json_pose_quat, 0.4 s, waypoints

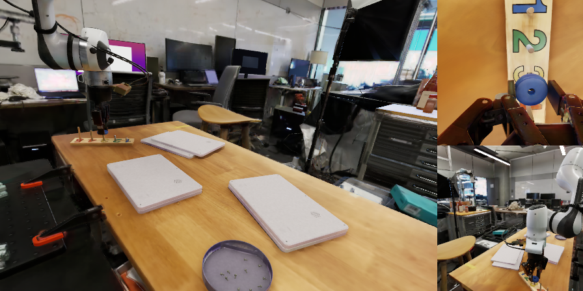R 388 355 54, -1 0 -100, -55 -83 0, 38. Camera 107 -541 333, 67 66 -34, 72 -69 8
{"arm": {"position": [0.388, 0.355, 0.054], "rotation": [0.001, -0.958, 0.288, 0.003], "gripper": 0.038}}

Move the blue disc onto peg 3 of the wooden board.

{"arm": {"position": [0.388, 0.354, 0.052], "rotation": [0.001, -0.958, 0.287, 0.003], "gripper": 0.000}}
